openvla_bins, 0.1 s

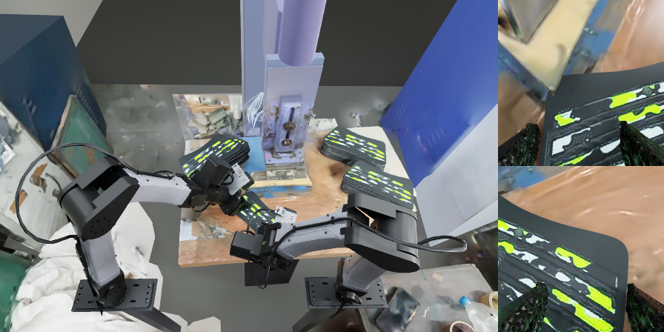R 82 196 883, 16 -11 98, 93 34 -11, 58. L -21 106 944, 62 22 76, 50 64 -59, 59. Camera 853, 0 -57 -82

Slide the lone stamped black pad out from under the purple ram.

126 127 128 128 125 128 160 128 130 127 130 127 128 159
